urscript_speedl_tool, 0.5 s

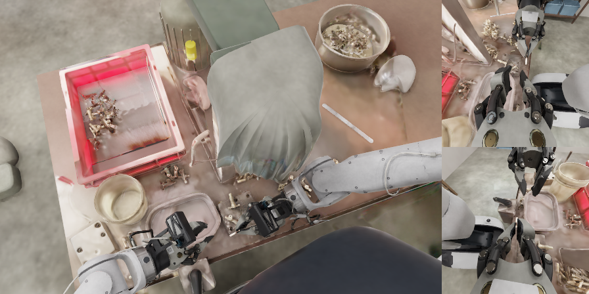R 46 796 106, -82 39 -42, -45 0 89, 2. L -35 771 96, 79 41 46, 51 -2 -86, 16. Camera 937, 0 92 38, 100 0 0

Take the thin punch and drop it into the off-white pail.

speedl(in_tool([0.000, 0.000, -0.001, 0.00, 0.00, 0.00]), a=5) # right
rq_move(255) # right
speedl(in_tool([0.000, 0.040, 0.053, -0.08, 0.06, 0.07]), a=5) # left
rq_move(219) # left
